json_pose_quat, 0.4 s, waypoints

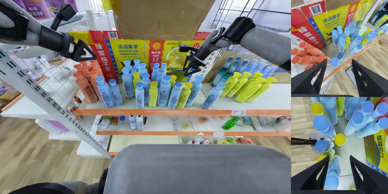R 523 -158 222, 6 41 -91, 99 -15 0, 56. L 440 288 344, 63 -44 -64, -57 -82 0, 69. Base. Camera 66 60 494, 69 0 -72, 1 -100 0
{"right": {"position": [0.523, -0.158, 0.222], "rotation": [0.139, -0.741, -0.638, -0.161], "gripper": 0.056}, "left": {"position": [0.440, 0.288, 0.344], "rotation": [0.125, 0.864, -0.272, 0.405], "gripper": 0.069}, "base": [0.000, 0.000, 0.000]}

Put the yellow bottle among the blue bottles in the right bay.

{"right": {"position": [0.532, -0.105, 0.182], "rotation": [0.138, -0.738, -0.639, -0.164], "gripper": 0.057}, "left": {"rotation": [0.125, 0.864, -0.273, 0.404], "gripper": 0.070}}
